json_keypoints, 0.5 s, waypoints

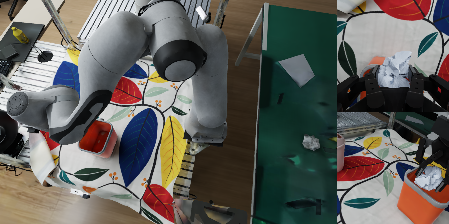R 536 213 213, 5 -11 -99, 18 -98 12, 48. Camera 69 386 998, 10 -41 -91, -97 -23 0
{"arm": {"points": [530.5, 226.5, 332.2, 530.0, 246.0, 209.0, 542.3, 179.8, 217.1]}}

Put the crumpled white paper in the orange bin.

{"arm": {"points": [471.2, 228.2, 327.0, 480.5, 223.8, 206.7, 481.1, 196.6, 210.9]}}
